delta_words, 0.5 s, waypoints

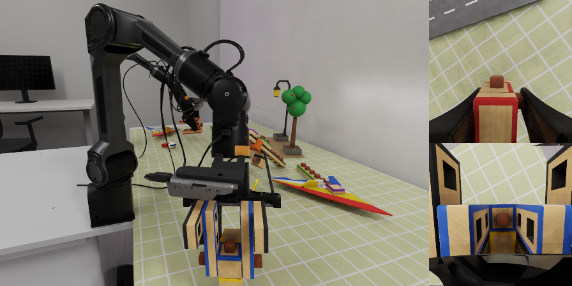R 28 251 299, 2 95 -32, -99 7 13, 31. L -81 241 1096, 44 90 7, -25 20 -95, 42. Camera 319, 0 28 96, 100 -1 0

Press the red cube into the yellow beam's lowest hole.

R up 30 away 90 tipnear 10 ccw 30 tipright 13 close 31 L right 40 up 50 near 80 tipaway 15 cw 27 tipright 26 close 42
